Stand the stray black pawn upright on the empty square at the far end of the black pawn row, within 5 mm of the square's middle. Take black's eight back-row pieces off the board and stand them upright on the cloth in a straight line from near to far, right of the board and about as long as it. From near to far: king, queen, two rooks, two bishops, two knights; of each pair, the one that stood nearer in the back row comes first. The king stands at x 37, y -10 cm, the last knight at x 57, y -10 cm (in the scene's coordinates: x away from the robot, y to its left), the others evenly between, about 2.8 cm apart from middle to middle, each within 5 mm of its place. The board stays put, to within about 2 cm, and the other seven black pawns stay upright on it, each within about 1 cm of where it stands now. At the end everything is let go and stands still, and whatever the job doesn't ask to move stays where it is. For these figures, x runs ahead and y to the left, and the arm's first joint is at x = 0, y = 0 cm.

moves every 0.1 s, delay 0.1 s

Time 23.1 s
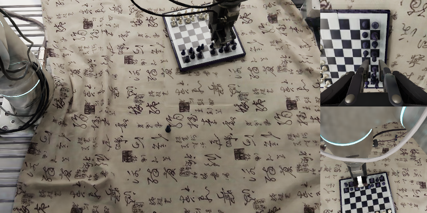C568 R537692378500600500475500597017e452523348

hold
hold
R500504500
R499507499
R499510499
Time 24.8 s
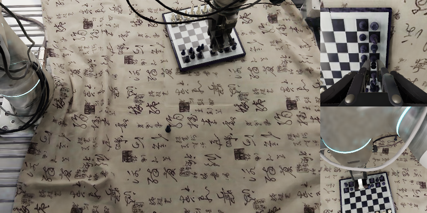C568 R537699378500600500475500597010e456526350

R499499500500500500490
R501497500
R503495501
R504490501
R505486502
R505481499
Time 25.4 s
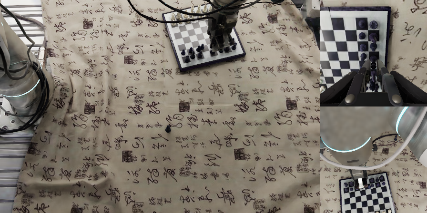C568 R536697377499600500475500597010e455525350

R504478495
R505484496
R505492500
R501498501
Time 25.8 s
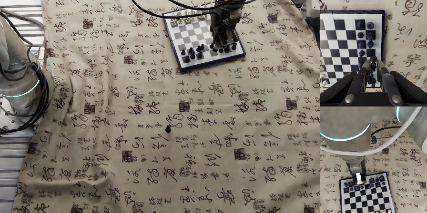C568 R537692376500600500476500597010e452523347

hold
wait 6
R498502485e498499495
R488507445e493496482
R469515398e485492467
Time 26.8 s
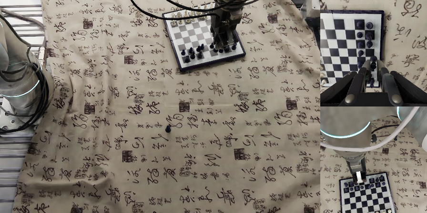C568 R537692372501600501473500596010e451522345

R444521367499503501490e476490459
R452516410499504502490e483493473
R442514421499505503490e480494477
R442511429e477493478
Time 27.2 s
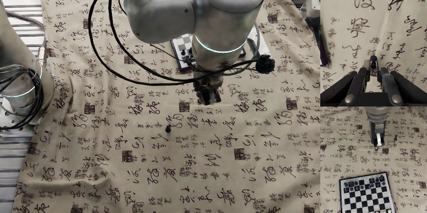C568 R523697334501600500473500596010e445520334

R442511437500504501490e479495482
R465507470500503502490e489497492
R489502493
hold
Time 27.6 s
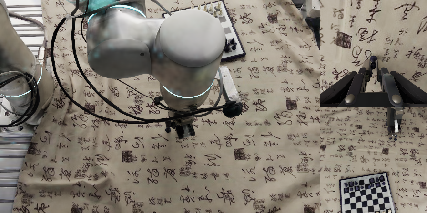C568 R508700316500600500475500597010e439518328

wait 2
R500502500
R500504500
R499506500
R498507500
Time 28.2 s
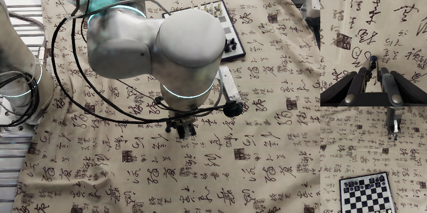C568 R509700316501600500475500597010e439518328

R498505500
R498504500
R498503500
R498502500
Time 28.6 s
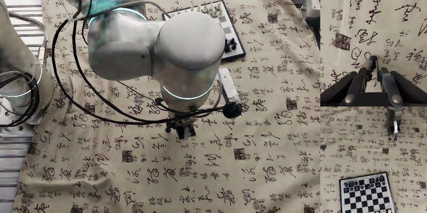C568 R508702316500600500475500597010e441519328

R498502500500501500514
R499502500500501500507
R498502500500500500507
hold
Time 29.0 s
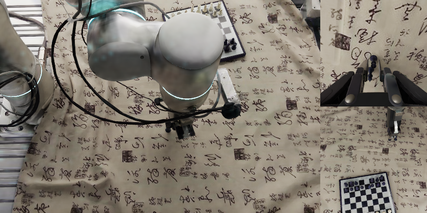C568 R508702316500600500475500597018e441519328

R501498500
R503494499
R504489499
R506485500
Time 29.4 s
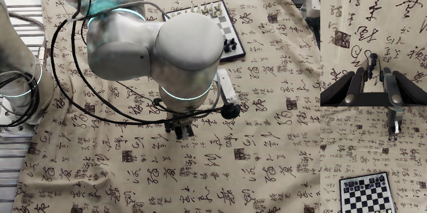C568 R507701316499600500475500597017e440519328

R507481500
R507479500
R508485500
R507492500
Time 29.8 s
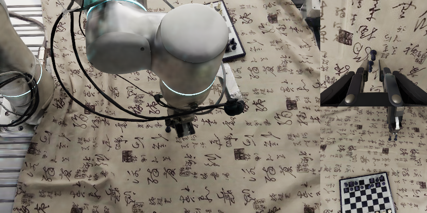C568 R508696316499600500475500597017e434517329

R503497500
R502498500
R502498500
hold
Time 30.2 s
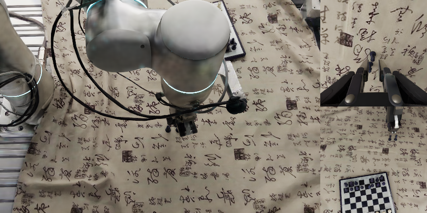C568 R509695316500600500475500597017e433516329

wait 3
R503500507e502500502
R510500526e506501506
R518499551e510502513
R522500574e514502519
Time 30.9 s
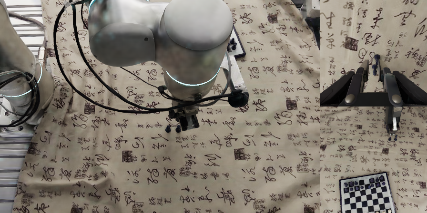C568 R511694322501600500478500597017e434516331

R520500589500496500500e515503524
R512500594500496500500e514503527
R505500590500496500500e511503527
R499500574500496501500e508503523
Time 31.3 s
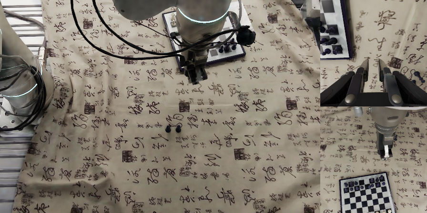C568 R517694354501600500478500598017e438517339

R497501548500497501500e505502516
R499501522e503501508
R500501505
hold
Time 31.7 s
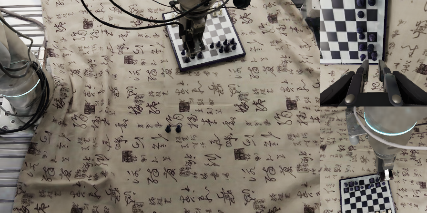C568 R516693371500600501475499597017e440518344

hold
R499502499
R499502499
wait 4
R499504500
R499508500
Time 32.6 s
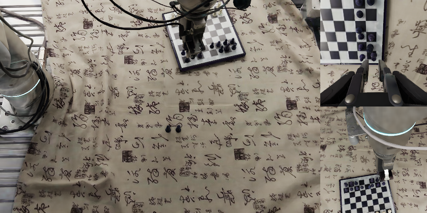C568 R517694371500600501475499597017e440518345

R497511499
R497512498
R498511498
R498511498
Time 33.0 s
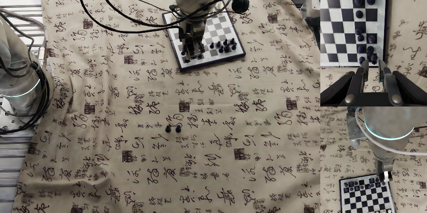C568 R517697371500600501475499597017e443519346

R498509499
R498507499
R499504499
R499502499
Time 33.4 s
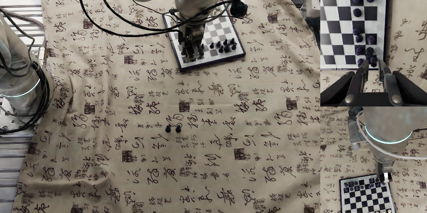C568 R516700371500600501475499597017e446520347

R499501500499500500483
R499500500499500500483
R499500500500499500483
R499500499500500500490
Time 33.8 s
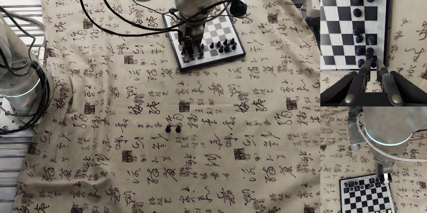C568 R516700371500600500475500597009e446520348

R500499499500500500490
R500498500500500500490
R501496500
R503495501
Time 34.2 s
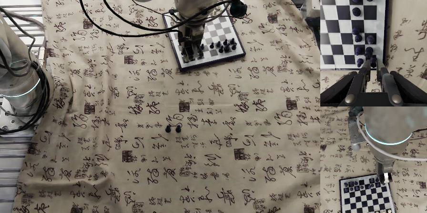C568 R516700370500600500475500597009e446520347

R505490502
R506486503
R507481500
R507479497
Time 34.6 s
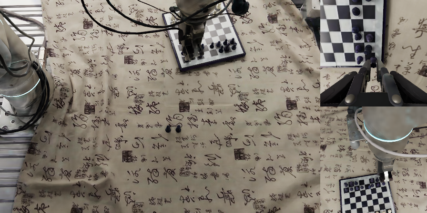C568 R516697370499600499475500597009e443519346

R507485498
R506492501
R502497502
R501498501
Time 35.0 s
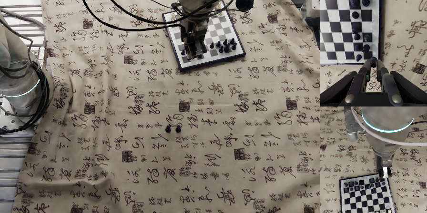C568 R517693369500600500476500597009e440518344

R501498501
R501499501
R501499501
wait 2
R503502489e502500497
R507507457e506502489
R507514418e510504478
R497520390499503501490e512505469
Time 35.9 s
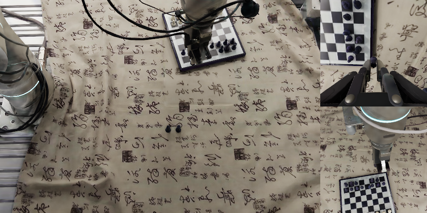C568 R521693360501600501472500596009e441518341

R483522384499505501490e510506465
R474520400500505502490e506505468
R475515433500504502490e503504477
R486508470500504501490e502502489
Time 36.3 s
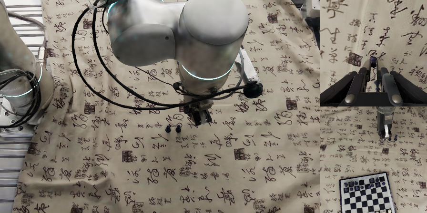C568 R517700321501600500473500596009e443520330

R494504493
R498503500
R498502500
R498502500
hold
R499501500
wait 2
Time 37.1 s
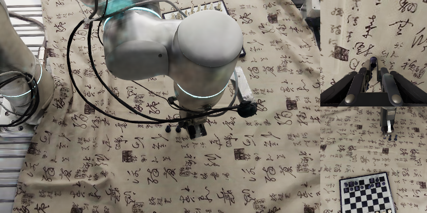C568 R515701316500600500475500597009e444520328

hold
R499503500
R499505500
R499506500
R499505500
R500503500
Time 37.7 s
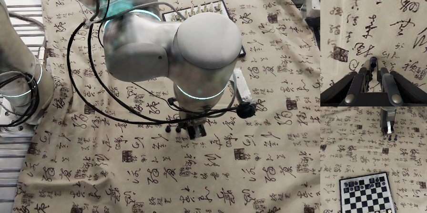C568 R515703316500600500475500597009e445521328

R500502500
hold
hold
R500501500500500500514
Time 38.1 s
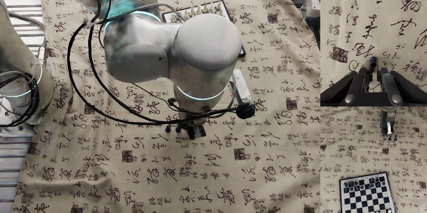C568 R515703316500600500475500597009e446521328

R500501500500500500508
R500500500500500500508
hold
R501497500
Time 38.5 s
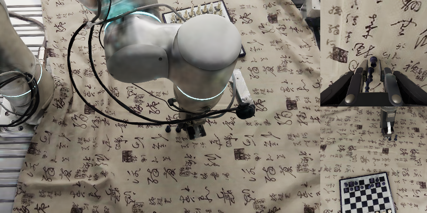C568 R515704316500600500475500597018e446521328

R502494499
R503489499
R506486500
R509482503
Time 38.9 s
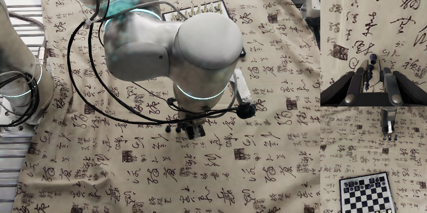C568 R514702316499600500475500597017e444520328

R510479507
R510484506
R508491503
R503497501
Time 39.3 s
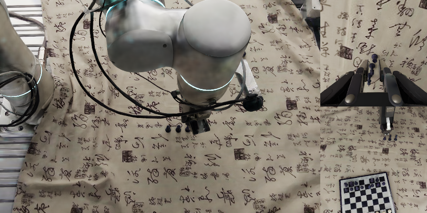C568 R516696317500600500475500597017e440518328

hold
hold
hold
hold
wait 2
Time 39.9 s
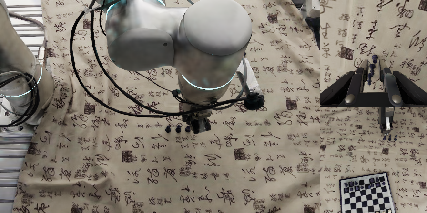C568 R517696318500600500475500597017e440519329

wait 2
R511500510e507502502
R540498540e523507510
R572496582e542514524
R590494621501496499500e553521539
R561496587501495498500e535515529
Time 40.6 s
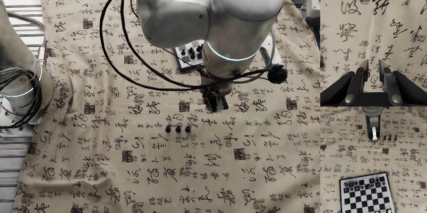C568 R532695337499600500479500598017e448521334

R551497594500496498500e531517534
R540499598e530519540
R534498595500496499500e525517538
R517498551501496499500e511509520
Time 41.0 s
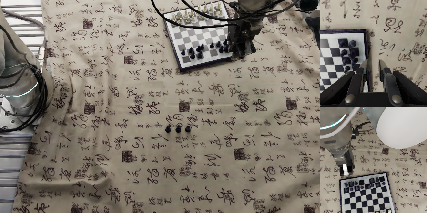C568 R550694374500600500477500597017e460527346

R506501512
R501503498
R500503498
R500502499
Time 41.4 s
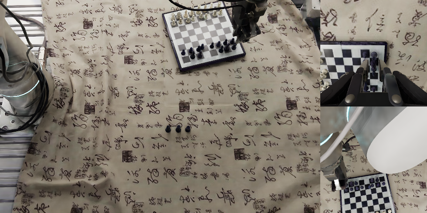C568 R553693382500600500475500597017e462529351

R500502499
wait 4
R499504500
R499508499
R498511499
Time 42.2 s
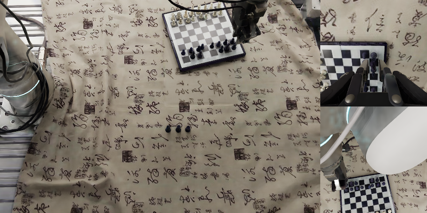C568 R553694382500600500475500597017e463530351

R498512499
R498512499
R498512499
R498510499
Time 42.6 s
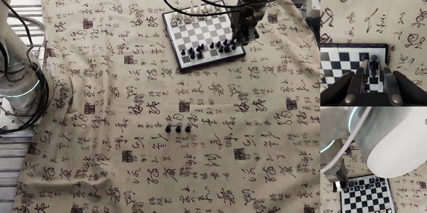C568 R553698382500600500475500597017e465531352

R498507499
R499504499
R499502499
R499501499500500500482
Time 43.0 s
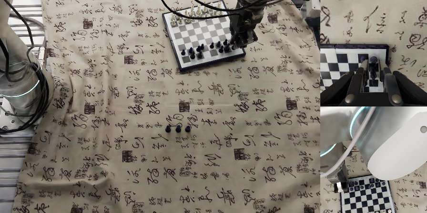C568 R553700381500600500475500597017e466532352

R499501500500500500482
R500500500500500500482
R499500500500500500491
R499499500500500500491
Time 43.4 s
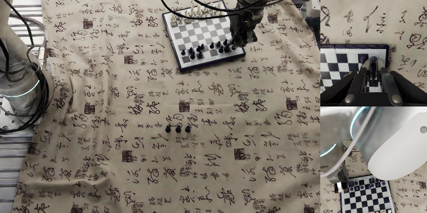C568 R553700381500600500475500597009e466532352

R500499500500500500491
R501497500
R503495500
R503490501
R505485502
R505480499
R505478495
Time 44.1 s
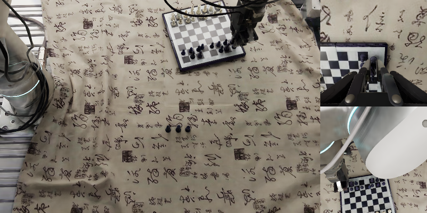C568 R553697381499600500475500597009e465531352

R504484496
R504491499
R501497501
R501498501
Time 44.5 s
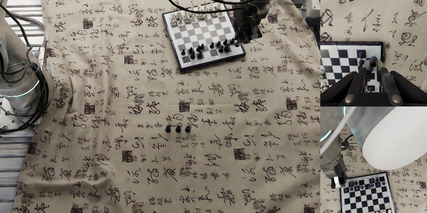C568 R554693380500600500475500597009e463530350

R501498501
R501498501
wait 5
R497502483e497498494
R486508441e492493479
R466516391e483488461
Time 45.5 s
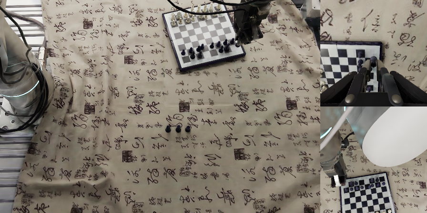C568 R554693376501600501473499596009e461529348

R439522359499504501491e474485451
R448517404498505502491e481490468
R436516416499504503491e477490472
R436512426e474490473
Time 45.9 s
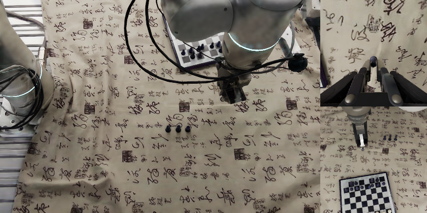C568 R539698336501600500474500596009e455524334

R437511432500504502491e476491477
R461508467499504502491e488496490
R488503493
R498501500
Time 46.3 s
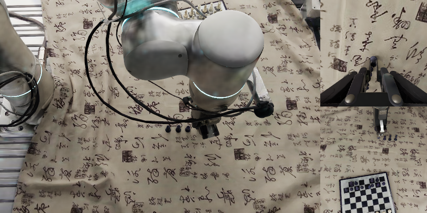C568 R522701316500600500475500597009e448522327

R499500501
hold
R498503500
R498505501
R497506500
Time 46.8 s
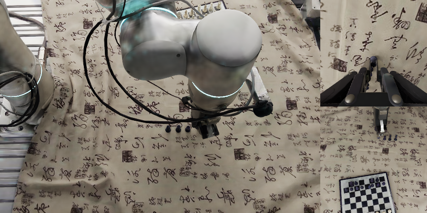C568 R523701316501600500475500597009e448522327

R497506500
R498505499
R498504500
R498503500
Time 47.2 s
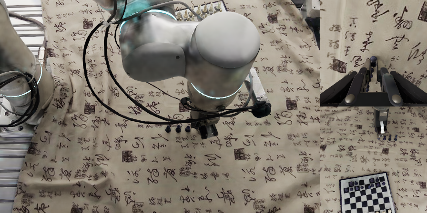C568 R522703316501600500475500597009e449522327

R498502500
R499502499500500501514
R499502499500500501508
R500501499500500500508
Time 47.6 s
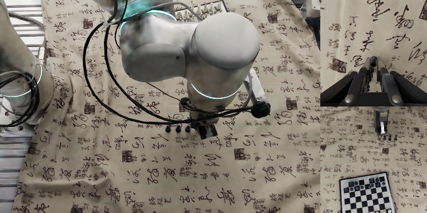C568 R522703316500600500475500597013e450523327

hold
R501498499
R501495500
R503490500
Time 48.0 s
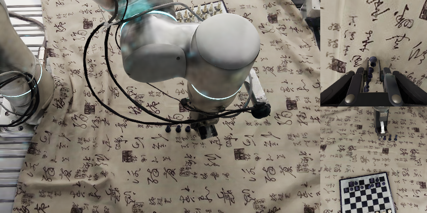C568 R522703316500600500475500597017e449523327

R505485500
R506481504
R507479507
R507485506
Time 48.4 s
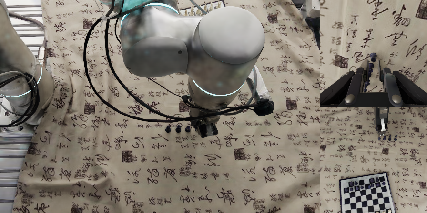C568 R521699316499600500475500597017e446521327

R506492504
R502497502
R501499502
R501499502
